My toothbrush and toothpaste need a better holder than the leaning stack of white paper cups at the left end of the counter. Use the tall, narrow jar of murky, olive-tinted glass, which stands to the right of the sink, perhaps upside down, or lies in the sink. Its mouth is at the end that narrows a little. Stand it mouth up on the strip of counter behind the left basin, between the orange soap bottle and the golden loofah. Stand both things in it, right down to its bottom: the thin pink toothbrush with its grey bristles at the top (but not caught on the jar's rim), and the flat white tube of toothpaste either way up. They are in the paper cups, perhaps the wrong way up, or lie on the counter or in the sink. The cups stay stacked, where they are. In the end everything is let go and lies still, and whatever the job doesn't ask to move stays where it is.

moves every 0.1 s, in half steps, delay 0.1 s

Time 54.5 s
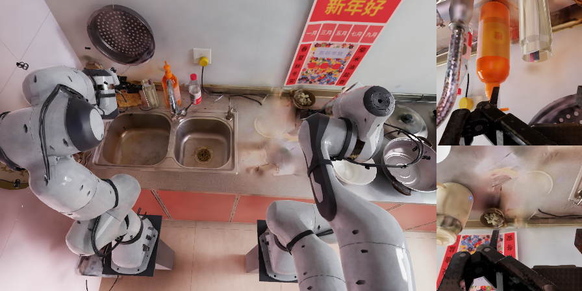C561 R592679378503587549400501505088e565637229 L411716452542562566415501553088e415612319

done
